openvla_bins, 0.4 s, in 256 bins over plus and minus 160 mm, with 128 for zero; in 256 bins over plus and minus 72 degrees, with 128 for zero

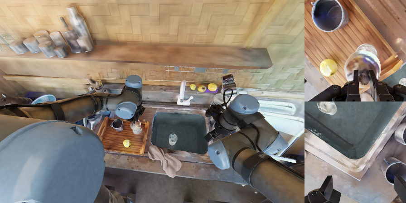R 326 183 690, 5 57 82, 89 -39 22, 88. L -105 116 808, -8 66 74, 75 -45 49, 18. Camera 1055, -4 -58 -82

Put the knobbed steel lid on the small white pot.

128 128 128 128 128 128 255 128 130 129 128 128 128 1
